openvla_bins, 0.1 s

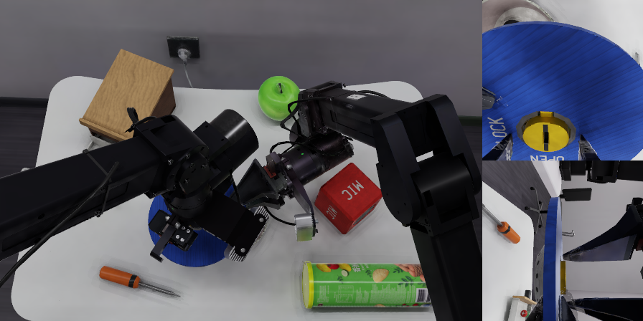R -13 66 782, -86 50 -13, -11 -42 -90, 8. L -67 76 762, -1 33 94, -52 80 -29, 42. Camera 865, 2 -43 -90

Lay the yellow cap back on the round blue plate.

128 128 128 127 128 129 0 123 130 125 122 137 121 128
